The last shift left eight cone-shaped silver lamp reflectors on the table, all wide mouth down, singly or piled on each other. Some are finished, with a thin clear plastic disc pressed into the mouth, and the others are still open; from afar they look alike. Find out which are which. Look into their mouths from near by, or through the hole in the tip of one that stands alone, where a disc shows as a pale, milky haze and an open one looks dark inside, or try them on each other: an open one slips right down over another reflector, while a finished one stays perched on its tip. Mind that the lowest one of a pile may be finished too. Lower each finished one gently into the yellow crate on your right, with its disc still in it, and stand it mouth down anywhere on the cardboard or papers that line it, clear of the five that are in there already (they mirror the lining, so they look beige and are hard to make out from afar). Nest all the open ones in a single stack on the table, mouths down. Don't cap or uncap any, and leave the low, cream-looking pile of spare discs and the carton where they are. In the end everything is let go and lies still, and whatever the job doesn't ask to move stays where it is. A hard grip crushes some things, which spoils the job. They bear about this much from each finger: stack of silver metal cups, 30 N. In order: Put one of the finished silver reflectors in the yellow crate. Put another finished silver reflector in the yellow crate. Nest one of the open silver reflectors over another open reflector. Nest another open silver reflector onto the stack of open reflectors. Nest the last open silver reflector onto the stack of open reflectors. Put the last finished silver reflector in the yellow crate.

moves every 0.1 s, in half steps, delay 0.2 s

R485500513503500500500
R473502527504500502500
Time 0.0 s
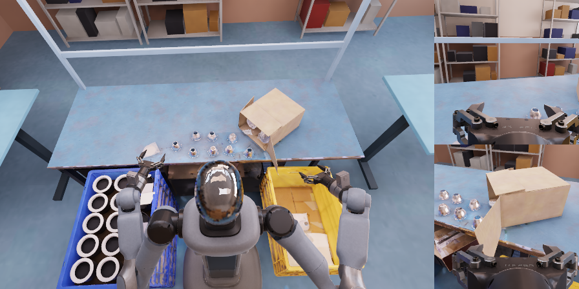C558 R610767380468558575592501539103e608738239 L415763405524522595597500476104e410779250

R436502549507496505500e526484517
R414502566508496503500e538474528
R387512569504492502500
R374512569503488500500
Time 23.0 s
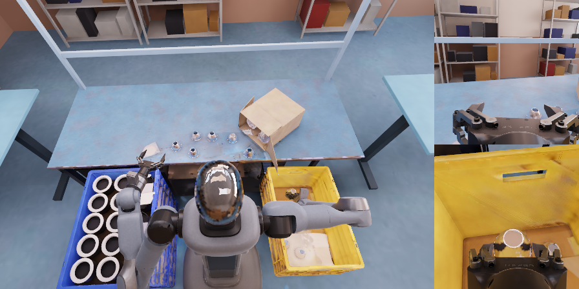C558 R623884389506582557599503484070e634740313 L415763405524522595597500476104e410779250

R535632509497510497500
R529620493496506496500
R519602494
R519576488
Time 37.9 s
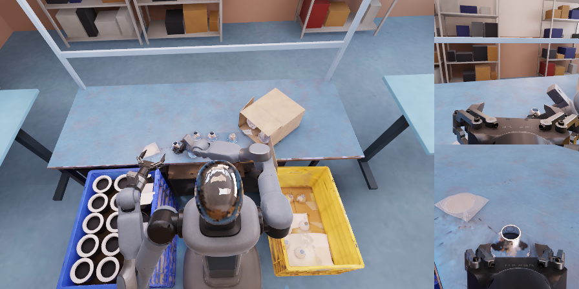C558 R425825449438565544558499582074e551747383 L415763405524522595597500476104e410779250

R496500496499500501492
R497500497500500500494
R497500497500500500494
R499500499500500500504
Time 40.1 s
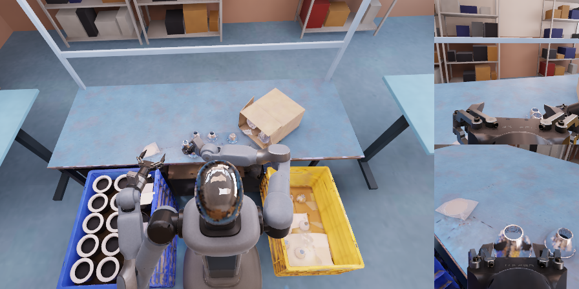C558 R444809440446565554570500571071e574746380 L415763405524522595597500476104e410779250

R535492488501508501500
R545508479500508500500
R545520473499506501500
R534542481
R520558490
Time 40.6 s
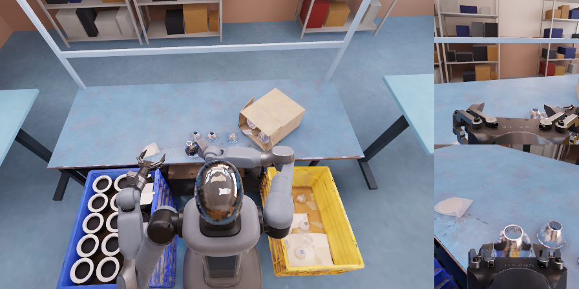C558 R452810437448564557574500567071e578748378 L415763405524522595597500476104e410779250

R506552495
R507540502
R503516503501500499516
R500506500500500500516
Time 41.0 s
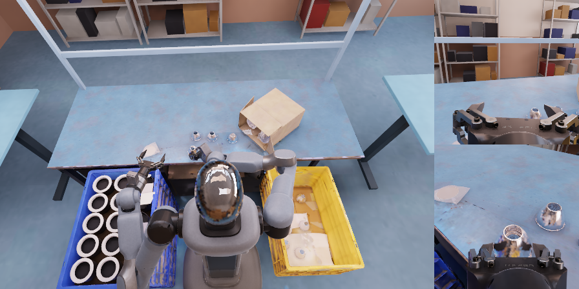C558 R455819436449564557574500567071e581751376 L415763405524522595597500476104e410779250

R499500501500500500513
hold
hold
hold
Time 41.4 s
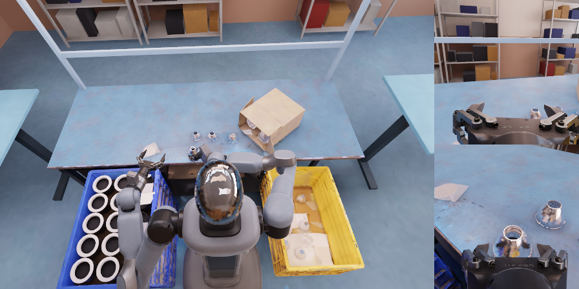C558 R455820435449564557574500567086e581751376 L415763405524522595597500476104e410779250

hold
R504482496497498497500
R509462489496494496500
R517434504498492494500
R523430514495490494500
R524446548493488493500
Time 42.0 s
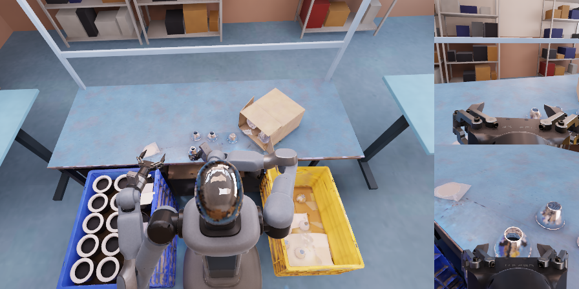C558 R457815434449568553572500570086e582746378 L415763405524522595597500476104e410779250

R527472575495488491500e502426523
R534494601494490490500e483428526
R535504608494488487500
R531506598495492488500
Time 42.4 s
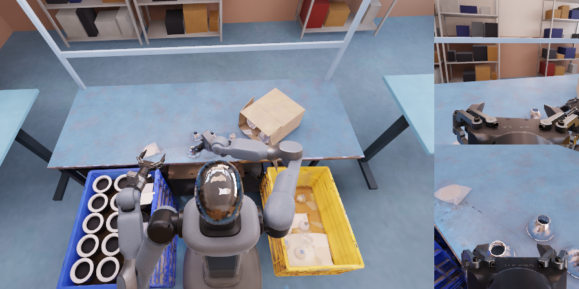C558 R460808444448574543564501577086e583735381 L415763405524522595597500476104e410779250

R528504580495496491500
R520504552498498494500e471454515
R516502539499500496500e475450514
R509500519
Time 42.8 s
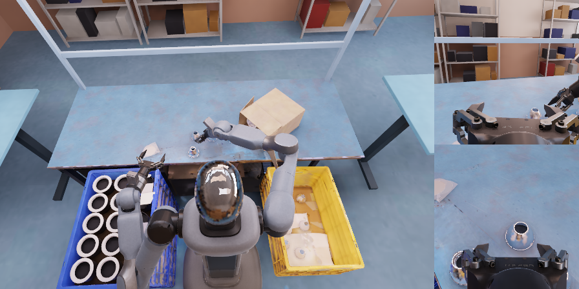C558 R465809459450578537560501580086e577727385 L415763405524522595597500476104e410779250

R504498510
hold
hold
hold
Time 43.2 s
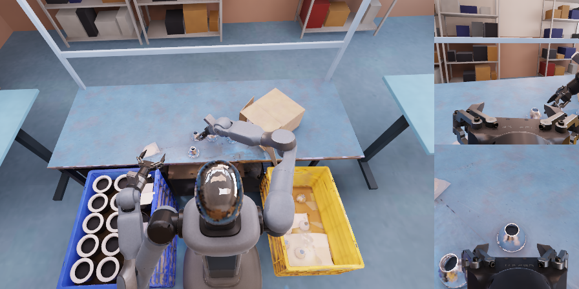C558 R465809462451579537560500580086e573723386 L415763405524522595597500476104e410779250

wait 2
R491512508
R482524513
R472544520
R469558528e439518509
R474558525e440518508
R484552525
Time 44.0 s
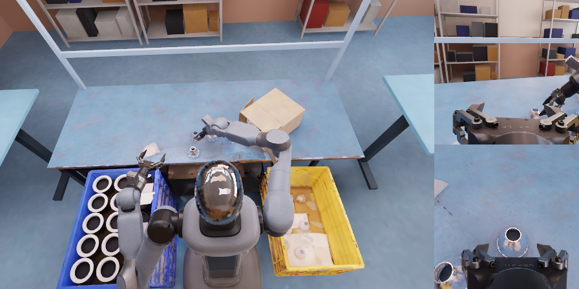C558 R459816465450579536559501581086e567725387 L415763405524522595597500476104e410779250

R493540517
R495532510
R500516506501500499494
R501508501501500499494
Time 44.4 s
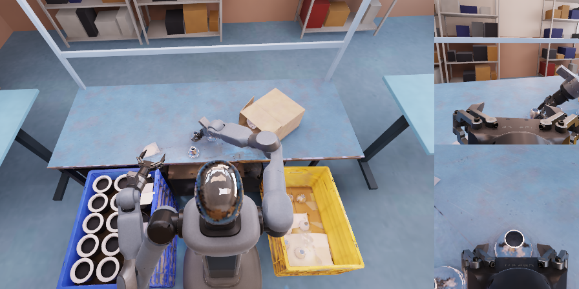C558 R456824468450579536559500580086e559728388 L415763405524522595597500476104e410779250

R501504499500500500487
R501504499500500500487
R501504499500500500487
R501504499500500500489
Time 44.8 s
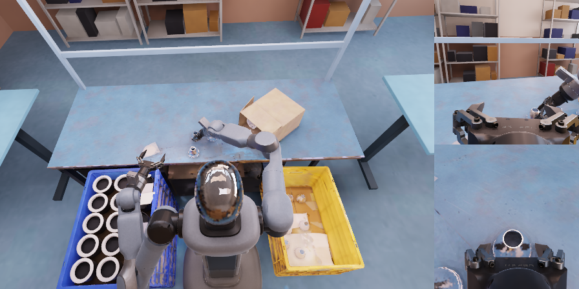C558 R456824469451579537560500580073e558729388 L415763405524522595597500476104e410779250

R501504499500500500493
R501504499500500500494
R501504499500500500494
R501504499500500500504
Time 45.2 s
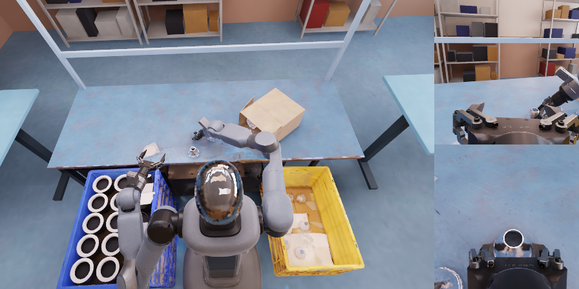C558 R456824469450578537559500580070e559729388 L415763405524522595597500476104e410779250

hold
R501486499499502499500
R501468499499504499500
R498448491500506500500
R495436486501508501500
R491452478
R490468480501502501500
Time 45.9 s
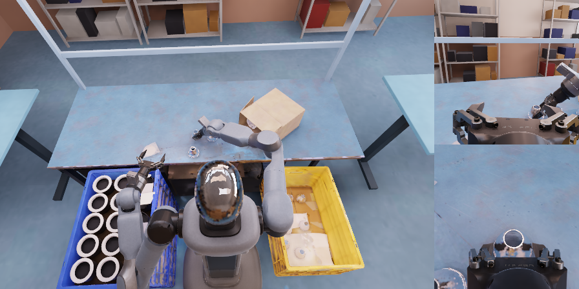C558 R458817467453579539564499577070e561726388 L415763405524522595597500476104e410779250

R494484490e504480502
R495488497e499480501
R498492504
R496494501
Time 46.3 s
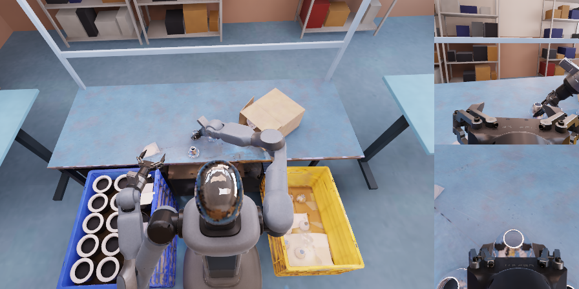C558 R457814464454579540564500576070e563724388 L415763405524522595597500476104e410779250

R496494501
R494494500
R496494501
R497496500
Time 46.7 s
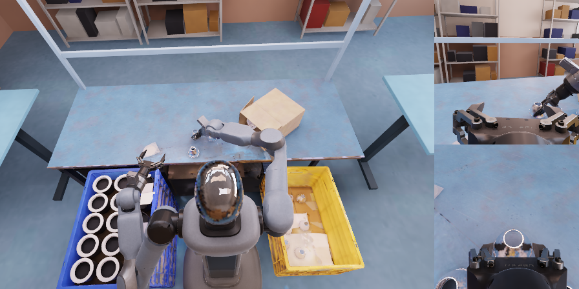C558 R457814465453579540564499576070e563723388 L415763405524522595597500476104e410779250

hold
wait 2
R499494487500502500500
R499488474500504500500
R495480446499508501500
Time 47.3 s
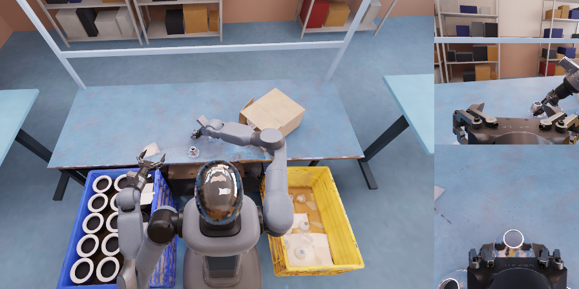C558 R456813464454579540565499576070e564722388 L415763405524522595597500476104e410779250

R496474426499510501500
R488472406499510501500e530486495
R487470399501510501500e523486496
R490488410501506499500
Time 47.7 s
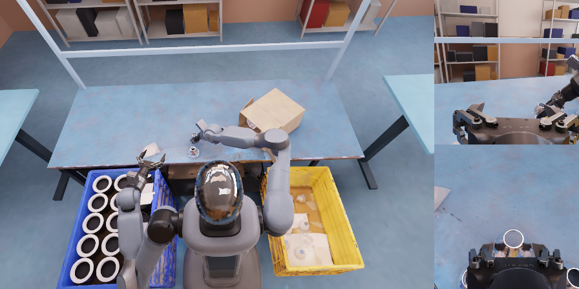C558 R456809452457579544571500570070e568722387 L415763405524522595597500476104e410779250

R492510422500504500500
R497538452
R498560467
R503556489
